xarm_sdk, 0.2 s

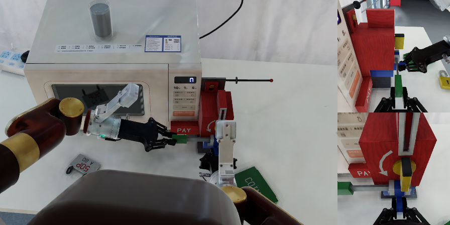R 544 -101 56, 87 6 -49, 7 -100 0, 10. L 550 15 97, 5 -95 -30, -100 -6 0, 14. Camera -46 -22 939, 63 5 -78, 8 -100 0
right.set_servo_cartesian([543.8, -101.4, 56.5, -179.4, -60.5, 3.6])
right.set_gripper_position(119)
left.set_servo_cartesian([549.9, 14.6, 97.0, 179.2, -72.4, -85.8])
left.set_gripper_position(167)

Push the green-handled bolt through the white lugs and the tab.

right.set_servo_cartesian([543.6, -101.2, 56.6, -179.3, -60.4, 3.6])
right.set_gripper_position(0)
left.set_servo_cartesian([549.3, 2.5, 97.0, 180.1, -72.1, -87.1])
left.set_gripper_position(0)
